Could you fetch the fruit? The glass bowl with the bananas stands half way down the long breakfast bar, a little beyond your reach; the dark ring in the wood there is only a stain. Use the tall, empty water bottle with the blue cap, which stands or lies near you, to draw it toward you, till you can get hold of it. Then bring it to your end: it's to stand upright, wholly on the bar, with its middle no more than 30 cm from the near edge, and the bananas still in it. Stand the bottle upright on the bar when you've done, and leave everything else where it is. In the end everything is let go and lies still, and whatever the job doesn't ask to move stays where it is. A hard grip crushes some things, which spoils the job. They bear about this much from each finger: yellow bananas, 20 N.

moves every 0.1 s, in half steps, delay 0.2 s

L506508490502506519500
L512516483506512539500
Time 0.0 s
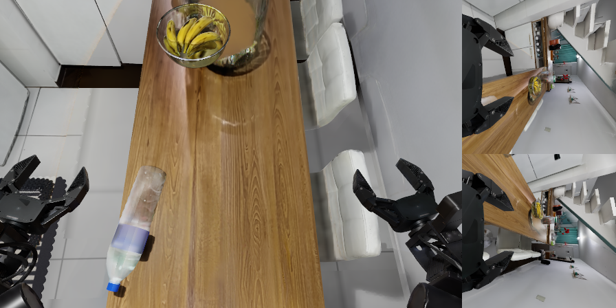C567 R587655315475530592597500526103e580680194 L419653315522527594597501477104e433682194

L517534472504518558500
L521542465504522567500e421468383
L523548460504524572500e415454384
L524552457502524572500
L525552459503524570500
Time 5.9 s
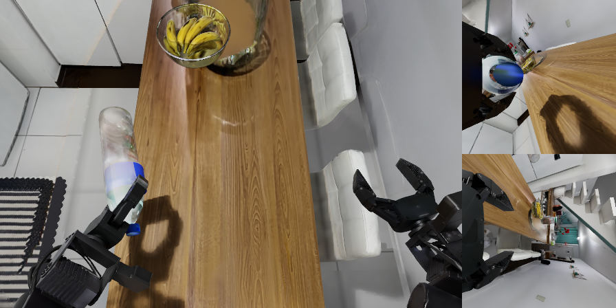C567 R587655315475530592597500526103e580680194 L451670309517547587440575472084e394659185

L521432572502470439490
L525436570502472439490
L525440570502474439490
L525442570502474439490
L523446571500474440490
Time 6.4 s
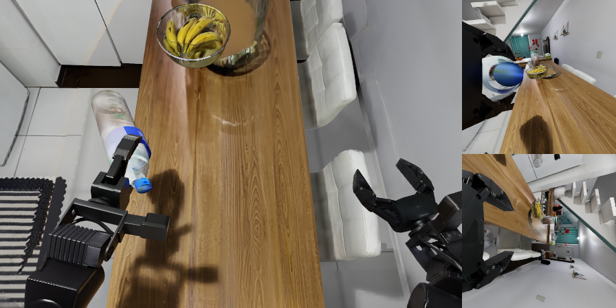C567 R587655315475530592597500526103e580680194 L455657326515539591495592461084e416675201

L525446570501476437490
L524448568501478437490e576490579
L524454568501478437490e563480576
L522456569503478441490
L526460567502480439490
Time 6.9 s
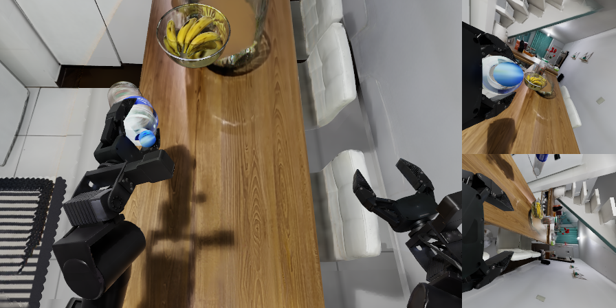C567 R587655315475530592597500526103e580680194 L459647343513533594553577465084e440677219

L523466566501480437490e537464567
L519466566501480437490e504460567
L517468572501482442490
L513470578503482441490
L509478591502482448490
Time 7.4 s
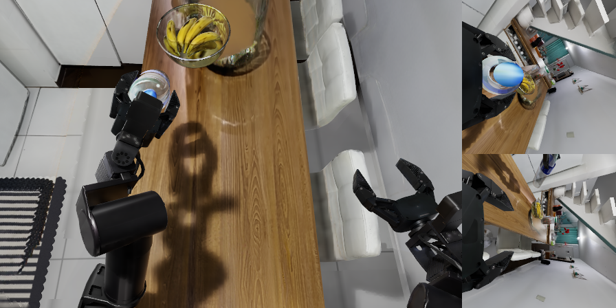C567 R587655315475530592597500526103e580680194 L466641361513526596591534479084e449669234

L509486605500484453490
L507490610501490470490
L505496611501494484490
L508500612501496493490
L512500612
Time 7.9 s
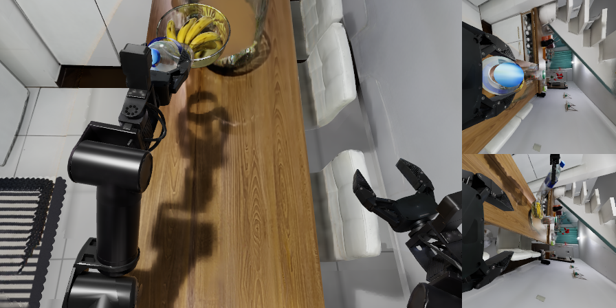C567 R587655315475530592597500526103e580680194 L469641386510522597599501490084e449656248

L510498595
L507492579
L504486545
L496486515
L499486503
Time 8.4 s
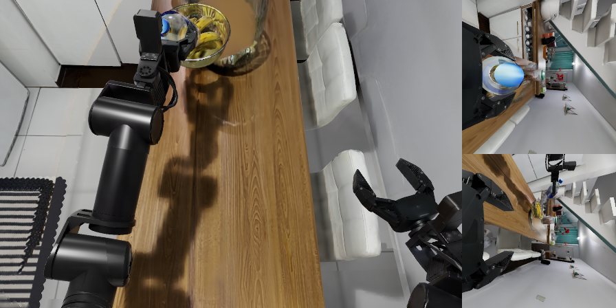C567 R587655315475530592597500526103e580680194 L471643407509522597600500490084e450638260

L500494500
L501494502
L500496500
L500496500
hold
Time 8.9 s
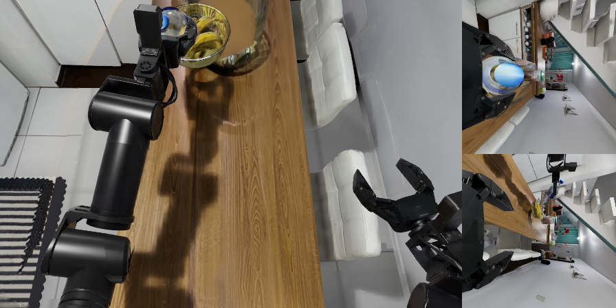C567 R587655315475530592597500526103e580680194 L472641408509521597600500490084e450636261

hold
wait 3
L500518500
L499536498
L500552496
L502554495498502501490e487510495
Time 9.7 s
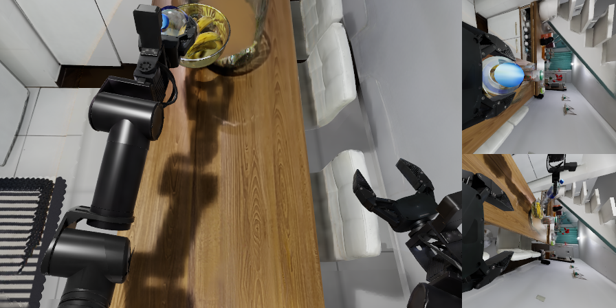C567 R587655315475530592597500526103e580680194 L471644408509520597600500490084e449637260

L508548485492502502490e479516493
L506542475487500506490
L517520465487502502490
L521518456485502501490
L522516449483502502490
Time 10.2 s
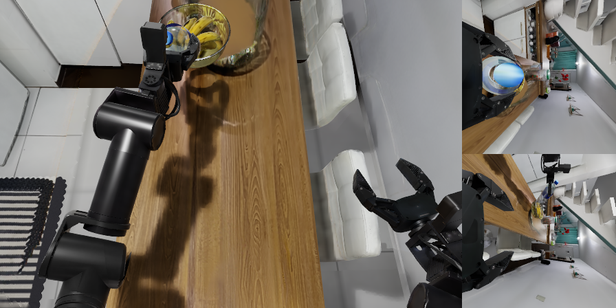C567 R587655315475530592597500526103e580680194 L474653403510528596599500490084e446641258

L525514446485502501490e468516489
L530518434486506503490e462522485
L528522424486508507490
L534524419487508504490
L540526418487510502490
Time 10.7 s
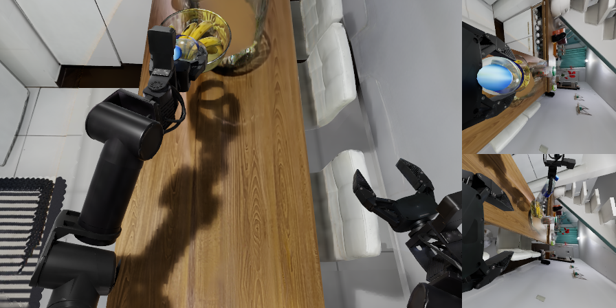C567 R587655315475530592597500526103e580680194 L480651389511537592599501488084e441646255

L539526419487510502490
L539526419487510500490e483524479
L541524416487508502490e486524480
L542522413488508503490
L544520412488508503490
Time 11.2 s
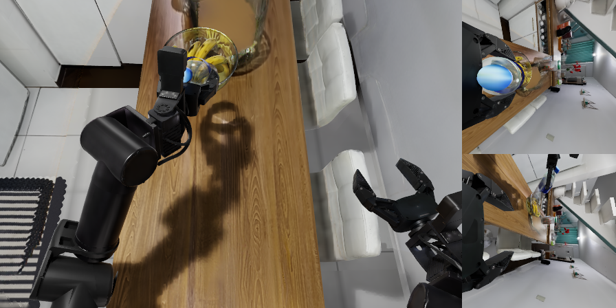C567 R587655315475530592597500526103e580680194 L488651370516543589598500482084e439654250

L549520409489510501490
L551520409489510501490e514528478
L551518409489508501490e516524479
L548518410490508503490
L549514412492508502490
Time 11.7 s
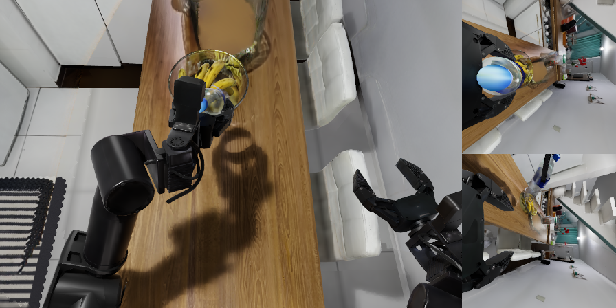C567 R587655315475530592597500526103e580680194 L497651348519549585598501478084e443660245

L550512411491510500490
L553508412490510498490e518518482
L547506422493508499490e503512488
L537506433495506503490
L520506464
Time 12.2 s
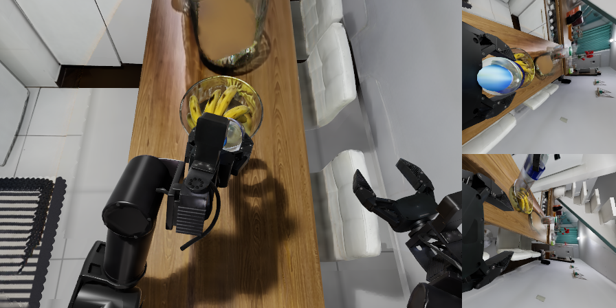C567 R587655315475530592597500526103e580680194 L508652327523555580596500472084e448664242

L504508489
hold
hold
hold
hold
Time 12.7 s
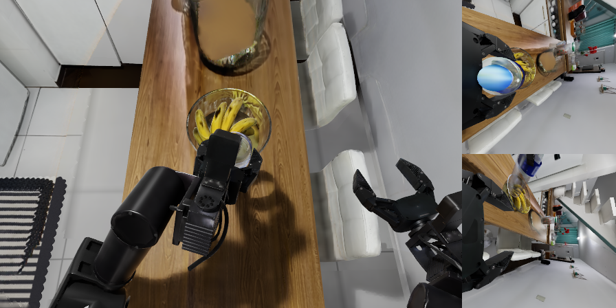C567 R587655315475530592597500526103e580680194 L511653322524556579596501471084e440659245

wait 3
L503470510
L505442520
L487414537500498504490
L477402549498498505490
L435426558490494507490
L406462554479490508490e441396524
L387488555473488509490e439404512
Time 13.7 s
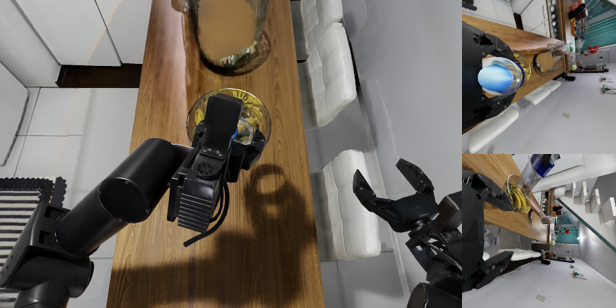C567 R587655315475530592597500526103e580680194 L508637329524562575596499471084e428638256

L384492554473488509490
L385494551473488509490
L390496549472488507490
L392498548472490507490e491402504
L392500548474490506490e507392505
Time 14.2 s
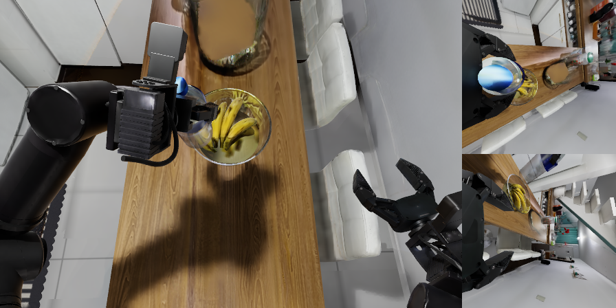C567 R587655315475530592597500526103e580680194 L480637341513581557598499479084e420617260

L388510552482490509490
L400524551489492505490
L426550540494496501490
L443560534
L468572520e484510494
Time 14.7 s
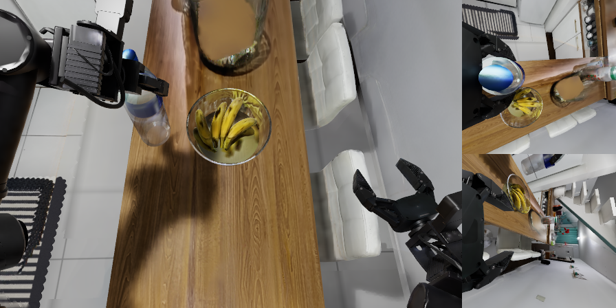C567 R587655315475530592597500526103e580680194 L455645354506589544599501485084e422602261

L485580505e477526493
L488578497
L494570496
L500552496
L500538496
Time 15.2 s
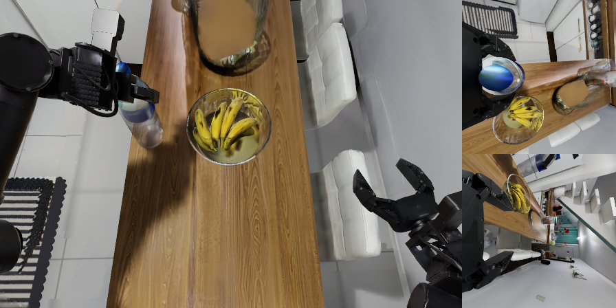C567 R587655315475530592597500526103e580680194 L451661357507589545599500485084e419606260

L501520497
L500510496
L501504497
L501504497
L502504499
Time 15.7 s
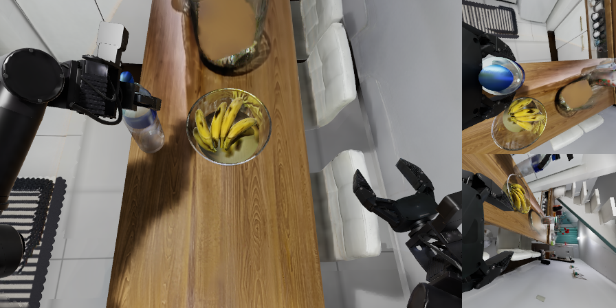C567 R587655315475530592597500526103e580680194 L450666357507590544599500485084e417609260

L502504499
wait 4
L500506500
L500510500
L499512498
L500500500
hold
L500500500
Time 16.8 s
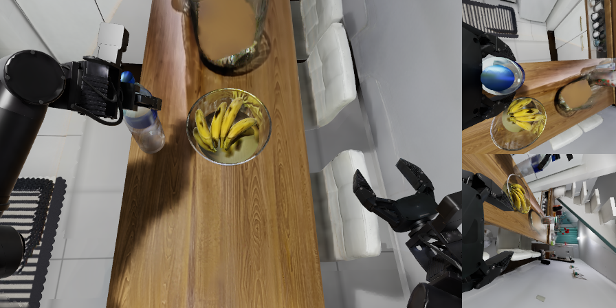C567 R587655315475530592597500526103e580680194 L451666357507589545599499485084e418609260

hold
hold
hold
hold
L499500498503500501520
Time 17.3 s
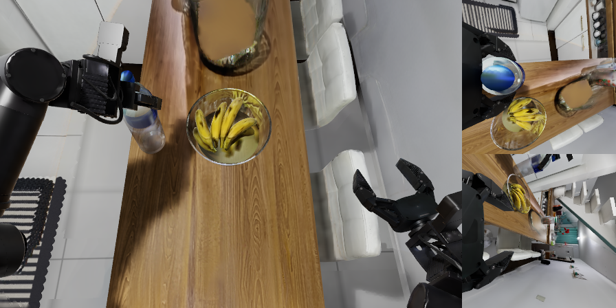C567 R587655315475530592597500526103e580680194 L451666357507590544599499485084e418609260

L499500498502500499520
L500500500499500498518
L498498501500498500509
L503496501
hold
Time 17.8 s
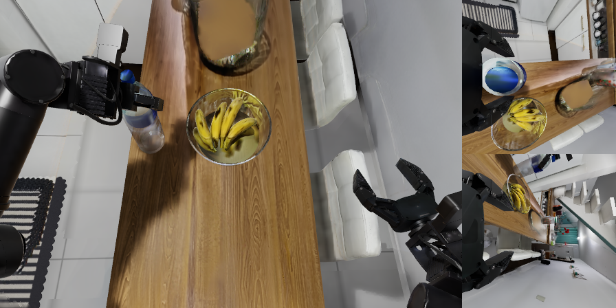C567 R587655315475530592597500526103e580680194 L450666357507590544599500485104e418609260

hold
hold
hold
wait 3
R473510504500488496460 L498484483
R447520510497476490460 L495468467
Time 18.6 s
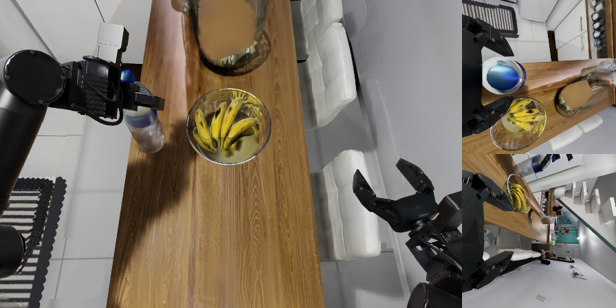C567 R587655315475530592597500526103e582680194 L451666357507589544599500485104e416609259

R422532513496466487460 L489454454
R409534515497460484465 L486450449
R405540515494458483480e562474510 L485448447
R407540514494458483489e562470523 L485448445500502500500e451478468
R410536517498458481500 L486454453e457470470
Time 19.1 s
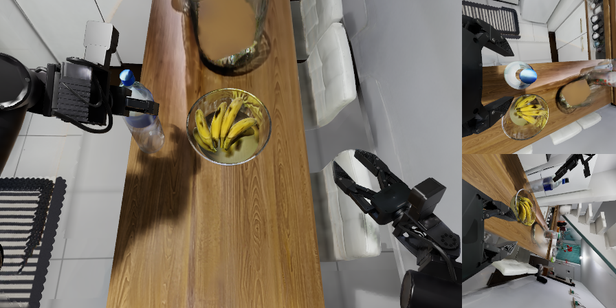C567 R568662318453536581584491553050e590676196 L449654345507589544599499485104e408609255

R406536517497458484500 L482454462
R408536516496460482500 L490472478
R408534516498460481500 L496490495
R407532519498458483500
R409532518497458484500 Le496480495
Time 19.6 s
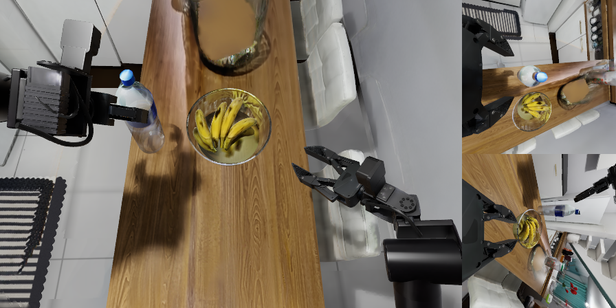C567 R544671322433547558557481580047e600669208 L447647337508589544599499485104e401605250

R409530519498460481500 Le496478495
R409530519498460481500 L492494502
R409528519498458483500
R408528520498458483500
R418524520497464486500
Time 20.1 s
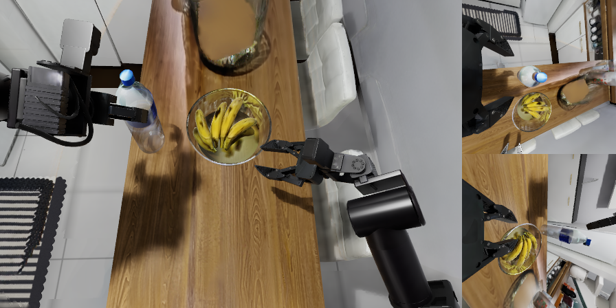C567 R521680325425559529520478596047e598662228 L447646337507589544599499485104e400604249

R428518517498470487500
R461508512499484494500
R487500504
hold
hold
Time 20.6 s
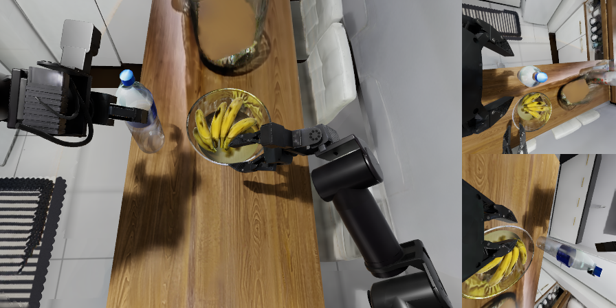C567 R508684328426566512498479598047e589656243 L447647337508589544599499485104e400603249

hold
R493516499
R488534497
R482550495
R482554495
R484548494
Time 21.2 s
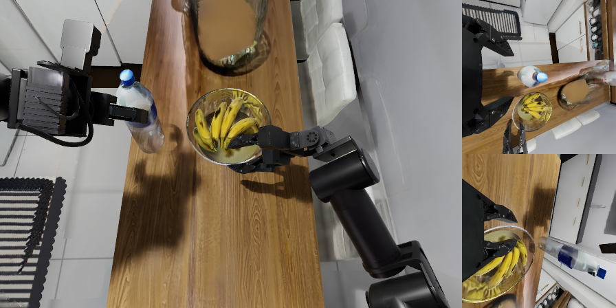C567 R506689328425565512498479598047e588657242 L447647337508589544599499485104e400603249

R487542495
R492534497
R496528497
R499516498502500499494
R497508499502500499494
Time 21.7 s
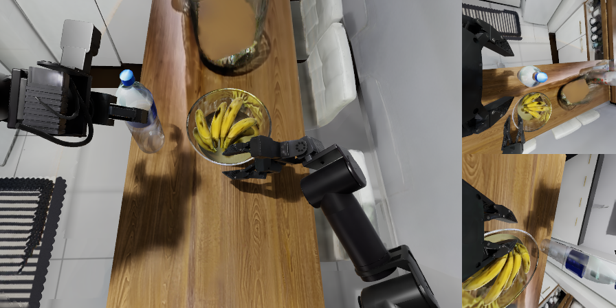C567 R504699327426566512498479598046e585660241 L447647337508589544599499485104e400603249

R498502501500500500487
R498502501500500500487
R498500501500500500487
R497500499500498500487
R500500500500500500487
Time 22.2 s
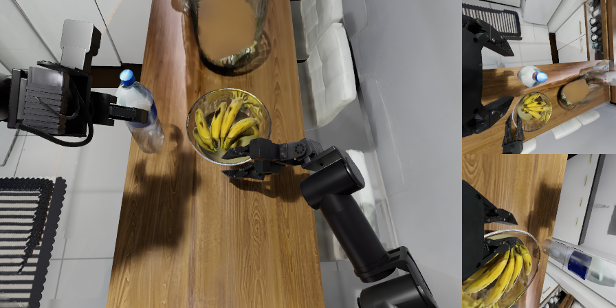C567 R504700327426566512498479598031e585660241 L447647337508589544599499485104e400603249

R500500500500500500487
R500500500500500500488
R500500500500500500490
R500500500500500500492
R502502499500500500493
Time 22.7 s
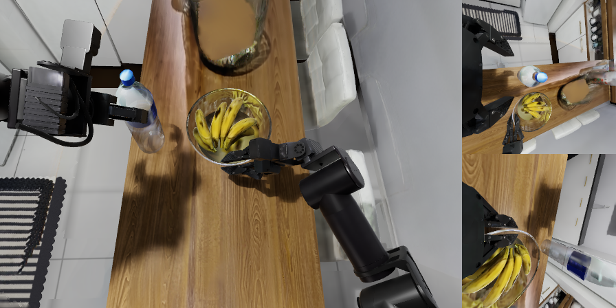C567 R504700327426566512497479598012e585660241 L447647337508589544599499485104e400603249

R502500499500500500495
R500500500500500500495
R500502500500500500504
hold
hold
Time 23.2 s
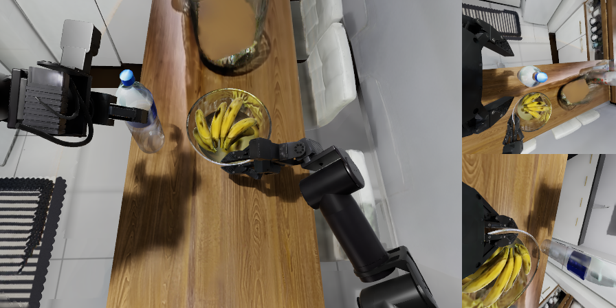C567 R504700327425566512497478598012e585660240 L447647337508589544599499485104e400603249

hold
R503500483
R503500465
R503500443
R504500429
R506498412
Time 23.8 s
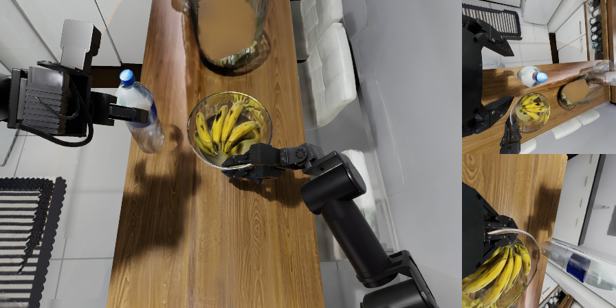C567 R504700321426566513498478598012e589662235 L447647337508589544599499485104e400603249

R507498403
R507500399
R504498398
R506498397
R506500397
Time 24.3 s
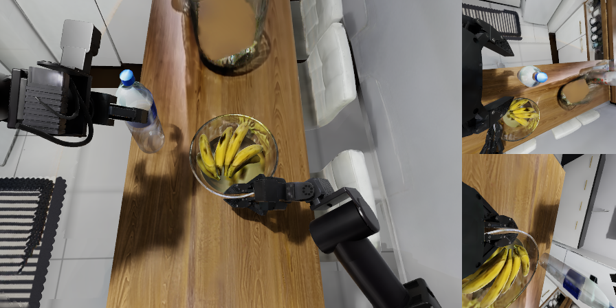C567 R506699299426566513498478598012e599666219 L447647337508589544599499485104e400603249

R506500397
R506500397
R506498397
R508498396
R508498396
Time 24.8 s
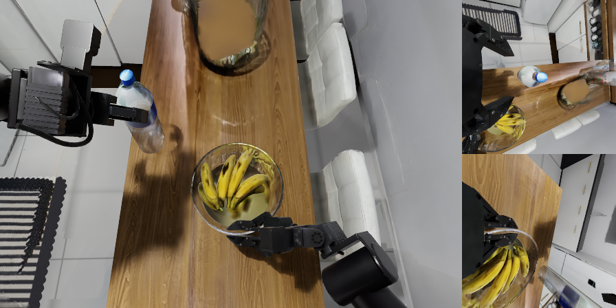C567 R508699275426566513498478597012e609664200 L447647337508589544599499485104e400603249

R505498395
R505500404
R504500411
R504500429
R503500443
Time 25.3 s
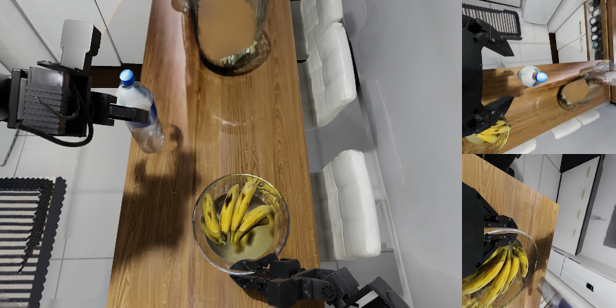C567 R510698252426565514498477597012e616657184 L447647337508589544599499485104e400603249

R500500469
R499502485
R498500496
R498500496
R498500496
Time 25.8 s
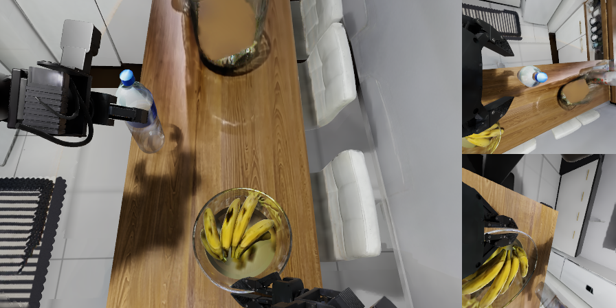C567 R510698246426566513498478598012e619653178 L447647337508589544599499485104e400603249

R500500496
R500500496
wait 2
R499500498500500500532
R499500498500500500532
R498500501500500500524
R500500504500500500509
R500498504
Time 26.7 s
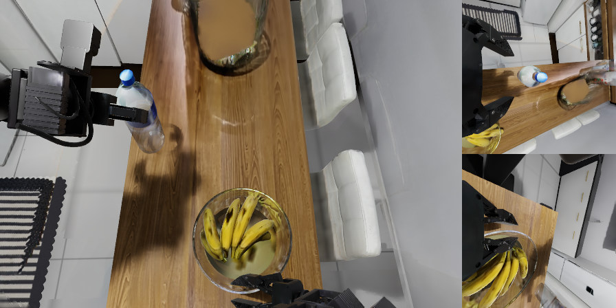C567 R510698244426566512497479598040e619652178 L447647337508589544599499485104e400603249

R502500504
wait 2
R507478501
R514456502
R532436507
R546426513
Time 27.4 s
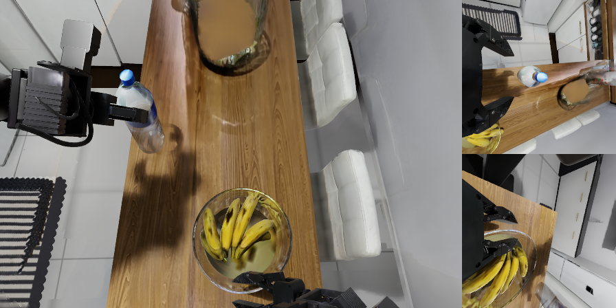C567 R511694245425565512497479598042e620651177 L447647337508589544599499485104e400603249

R561432526
R570442535
R563454534
R552464530
R528480516
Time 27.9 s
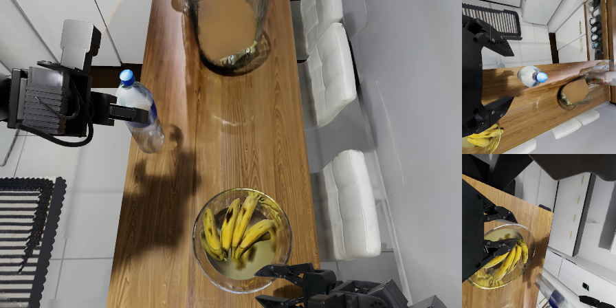C567 R525678250425566511496479598042e621648174 L447647337508589544599499485104e400603249

R511494508
hold
hold
hold
hold
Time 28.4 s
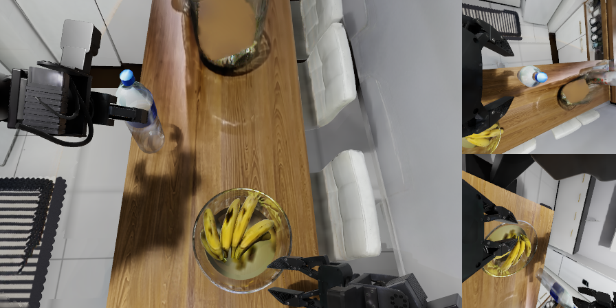C567 R529676252426566512497479598042e621648173 L447647337508589544599499485104e400603249

hold
hold
hold
hold
hold
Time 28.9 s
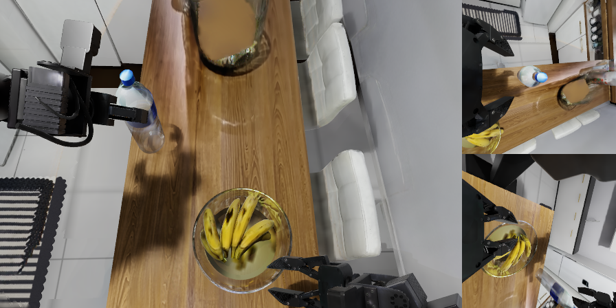C567 R529676252426566512497479598042e621648173 L447647337508589544599499485103e400603249

hold
hold
hold
hold
hold
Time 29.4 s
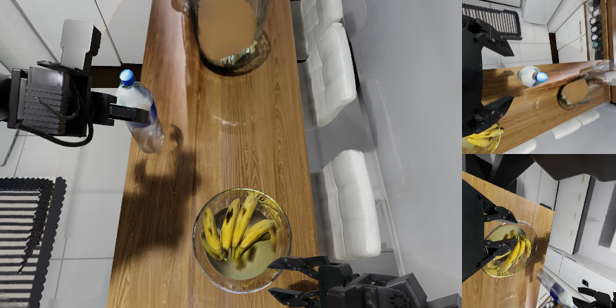C567 R529676252426566512497479598042e621648173 L447647337508589544599499485103e400603249

done
